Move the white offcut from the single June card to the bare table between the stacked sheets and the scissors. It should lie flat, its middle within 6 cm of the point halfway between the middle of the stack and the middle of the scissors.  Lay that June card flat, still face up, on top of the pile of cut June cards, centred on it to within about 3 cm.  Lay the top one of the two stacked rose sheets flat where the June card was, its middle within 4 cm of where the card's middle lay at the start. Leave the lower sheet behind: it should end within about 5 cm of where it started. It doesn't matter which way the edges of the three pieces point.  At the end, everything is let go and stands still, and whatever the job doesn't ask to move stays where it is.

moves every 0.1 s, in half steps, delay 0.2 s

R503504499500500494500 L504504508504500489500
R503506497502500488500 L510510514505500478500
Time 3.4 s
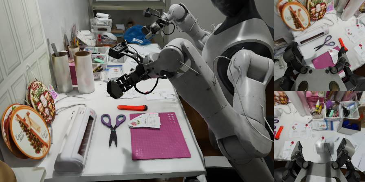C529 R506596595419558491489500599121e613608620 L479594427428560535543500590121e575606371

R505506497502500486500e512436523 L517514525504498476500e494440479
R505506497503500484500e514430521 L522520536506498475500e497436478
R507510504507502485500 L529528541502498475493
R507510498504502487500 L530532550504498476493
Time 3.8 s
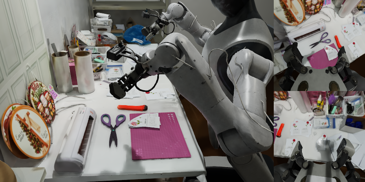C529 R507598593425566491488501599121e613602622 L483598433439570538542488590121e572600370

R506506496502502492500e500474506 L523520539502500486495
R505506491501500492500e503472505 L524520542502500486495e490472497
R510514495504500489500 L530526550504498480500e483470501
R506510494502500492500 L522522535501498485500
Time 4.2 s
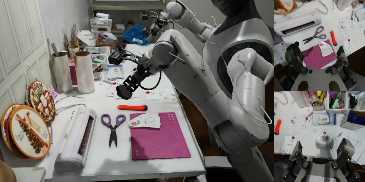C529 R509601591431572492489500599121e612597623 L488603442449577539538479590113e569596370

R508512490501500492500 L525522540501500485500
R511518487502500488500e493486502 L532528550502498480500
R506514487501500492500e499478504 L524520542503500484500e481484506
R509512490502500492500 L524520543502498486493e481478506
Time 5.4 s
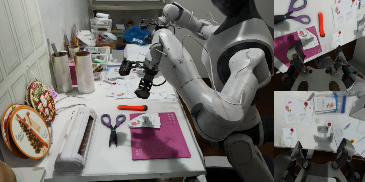C529 R515612584448585495489499599121e608591624 L506619467478589539519464592102e555587377

R503502497 L504508508493492496500e504384493
R506510494502500494500 L513514519493490489500e496390513
R513522485502498488500 L525526540495490482500
R510514489503500490500 L518520529495494488500
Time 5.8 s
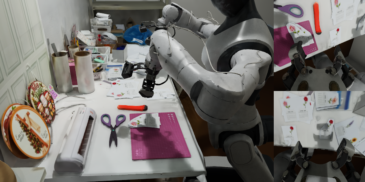C529 R517616582454589495488499599121e607587624 L512624476488591539511462592098e552570380

R508512490502500492500 L519522531495494488493
R511516485501500490500 L528528545495490484493
R508514488501500492500 L522524535494494487495
R508514488503498490500 L521524534494492487495
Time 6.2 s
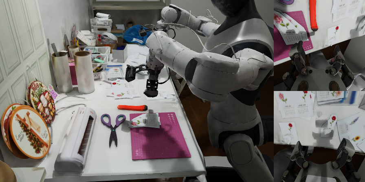C529 R519619579461592496488499599121e605584624 L517628484496593536501464593092e547559388

R511520485502500488500 L528530545493488483500e470462560
R508514490501500492500 L524524535493494489500
R508514490501500492500 L521524534492492491500
R511520487502500488500 L527530547492486487500
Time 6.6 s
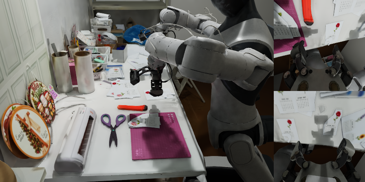C529 R522623577468595497487499599121e603581623 L522633491502594533491468594088e542553398

R508514488503500490500 L526526536493492489500e481474559
R508514490503500490500 L524524535490492491493e487466565
R510518489502500488500 L526528544487486489493
R508514490501500492500 L522524536490490492495
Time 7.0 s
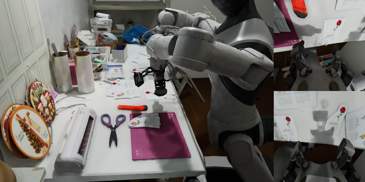C529 R524627574475597498487499599121e600578623 L528638500508596528480474595084e538549410

R505510491501500492500 L522524535489490496495e500464578
R508514490502500488500 L528530545487484496500e507452603
R504510493503500490500 L519524531487490500500
R502508494502500492500 L514522528489492503500
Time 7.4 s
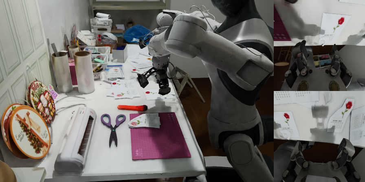C529 R526629572482598498487499599121e598576622 L534643508511597522470482594078e537544424

R504508495501500492500 L517520533489488501500
R504508495501500492500 L521520532489490501500e524472581
R501504496e492472493 L510514520491494501500e525472565
R501502498502500494500e492468491 L505512512490494505494
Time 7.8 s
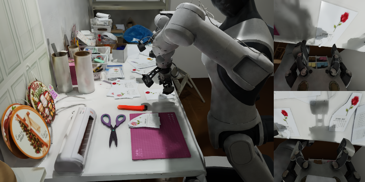C529 R527631571488599499487499599121e595572620 L538647514510598516463488592078e539540439

R499500502504500495500 L506510514492492504495
R500502500502500494500 L508510515492494504500
R503502499 L505508512492494504500e521488540
R501502498501500496500e494472492 L503506509495496503500e522488536
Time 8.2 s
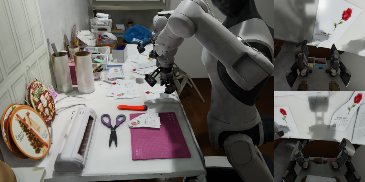C529 R527632571492600500487499599121e593568619 L540649517507599511459493591073e543536449

Re495466490 L500504506495496503500
R499498504502500494500 L500504506492492506500
R500500500501500490500 L504506508489490509500
R501502498503500490500 L504506508489490509500
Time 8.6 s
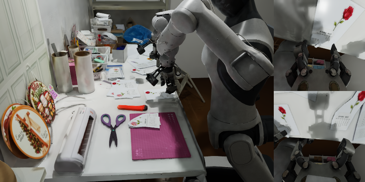C529 R528632570495600500486499599121e592565617 L540650519505600507454496589073e547534456

Re489476488 L499502504494496506500
Re498480493 Le496506501
R496498505 Le492506493
R497498503
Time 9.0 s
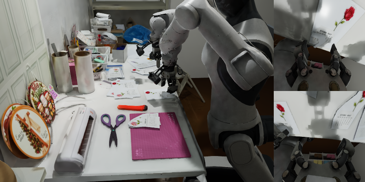C529 R528633570500600501486499599121e590562616 L541651520500600502451499587073e550534461

hold
hold
hold
L501516496500494500500
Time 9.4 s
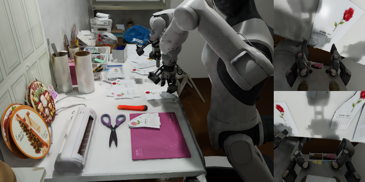C529 R528633570499600502486498599121e590561616 L541651520500600502451498587073e549535461

L504532493501488498500
L507536492498492499500
L504532493e469536492
L504520495498500499492e464536482
L508510501501500496492
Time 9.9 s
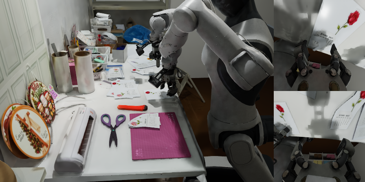C529 R528633570500600502486498599121e590561616 L541657519499600501447498584072e547538461

L505504504501500498477
L502502501500500500481
L500500500500500500471e482518486
L501500498500500500480e478522482
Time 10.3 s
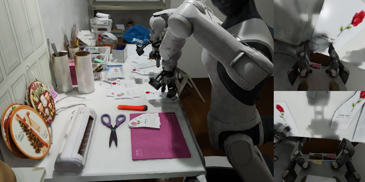C529 R528633570500600502486498599121e590561616 L541658519500600502446499584050e543541459

L506502502501500498483
L502500501500500500483
L501484498500500500483
L499470497e491500476
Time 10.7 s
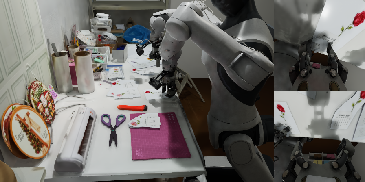C529 R528633570500600502486498599121e590561616 L541658519501600502446498584048e542542457

L496462501e493496477
L499462502
L499476502
L496490501
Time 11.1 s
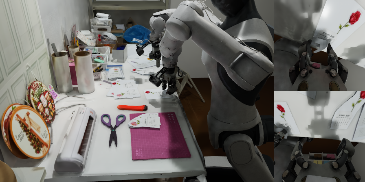C529 R528633570500600502486498599121e590561616 L542651519501600502446499584048e542541455

hold
hold
L481498494499508502490
L464498488499514502490
L446498485500520500490
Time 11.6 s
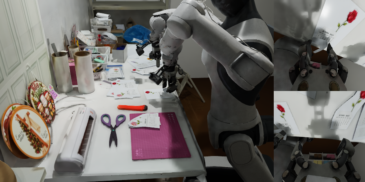C529 R528633570500600502486498599121e590561616 L540650518500600501449499586048e541541453

Re501472490 L435498479500526500490
Re502464488 L448498485502518501490
R499498504 L448498485504518501490e494506481
L438496482502526501490e511478499
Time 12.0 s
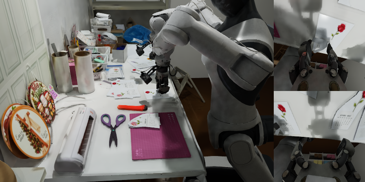C529 R528633570500600502486498599121e590559615 L529650514500600501464499593048e538544448

L438496478499520504490
Re502466486 L438496478499522504490
Re503462484 L435498479502526501490e495504490
R498496506 L439498480501518503490
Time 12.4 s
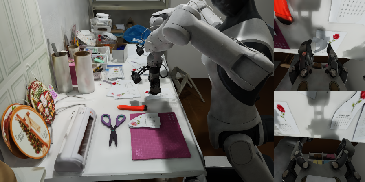C529 R528633570500600501486499599121e590556614 L517649510500600502485498599048e537544446

L439498480499520504490
L433500478501526503490e505496512
Re502470486 L441500481501520503490e511488518
Re501468484 L438498476498520506490
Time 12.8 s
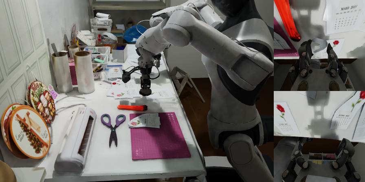C529 R528633570500600502486498599121e590553612 L506649507501600503501497600048e537544446

R499498504 L433498478499526504490
L441500481499520502490
L443502482501520503490
L435502479501526503490
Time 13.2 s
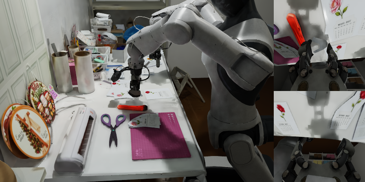C529 R528633570500600502486498599121e591550611 L494648502499600502518498598048e538544448

Re502474486 L441502481499520504490
Re501474484 L443502482499520502490
R499498504 L437502482501528503490
L441502481501520504490
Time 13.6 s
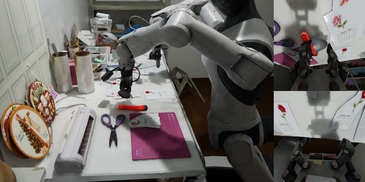C529 R528633570500600502486498599121e591548610 L483647499499600502536498593048e536548449

L445506482501520503490e480544496
L437506482502528501490e477558499
Re502480488 L447506487504518501490
R499506485e491480482 L459524491503512503490
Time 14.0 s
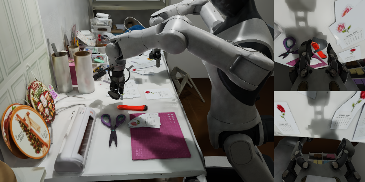C529 R528633570500600501486499599121e590546608 L469646493498600502555499584048e533556451

R499510470 L465540493502516501490
R501518446 L477548493500508500490
R501522431 L488546498
R501518450 L497532501
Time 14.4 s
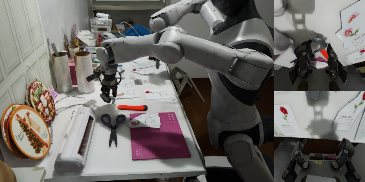C529 R527634564499600502488498599121e587545606 L463652492498600502561500579048e531564452

R503520451 L497524501
R499522439 L497522501
R502516454 L499518502
R503516457e471512486 L499510502
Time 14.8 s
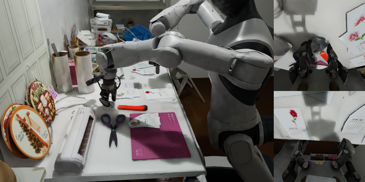C529 R526638553499600501487498599121e581545602 L463656492498600502561500579048e531568453

R499520445e463516479 L499506504
R500524435 L499506504502500501514
R501522439 L497506501502500501509
R499520445 L499500502502498501518
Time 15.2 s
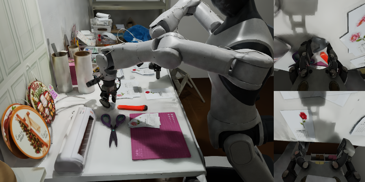C529 R526641543499600502487498599121e574547597 L463657492497600502561500579049e531568453

R498518447 L499494502502498501512
R499518451 L499478497501500498507
R500518456 L497466495
R500516466 L497456491
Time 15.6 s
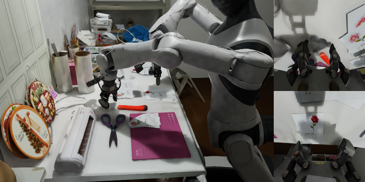C529 R525644532499600502487498599121e567549591 L464656492498600502561499579067e531567452

R502514475e489488469 L501458485
R502512482e493482470 L503464484
R499508491502498501500 L504472489
R499508491 L501478490
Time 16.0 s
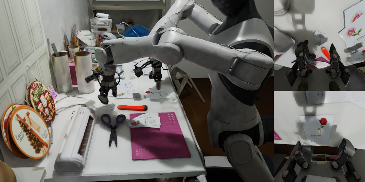C529 R526647526500600501486499599121e563549586 L464647489498600503561499579067e531562450

R499510491 L501482490
R501510492e497488478 L503486490
R501508492e497482476 L502488492
R499506497 L500490494
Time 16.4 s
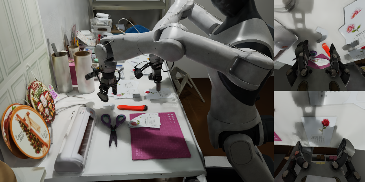C529 R526649524500600501486499599121e562548583 L464644487498600503561499579067e532558448

R499508496 L501496496
R498510493
R500510494e497488478
R501506496e500486481
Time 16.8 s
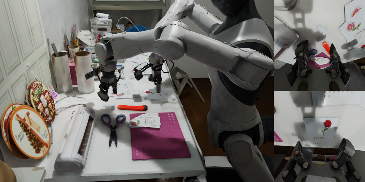C529 R525650523500600501486499599121e562547580 L464643487498600503561499579067e532557447

hold
hold
hold
hold
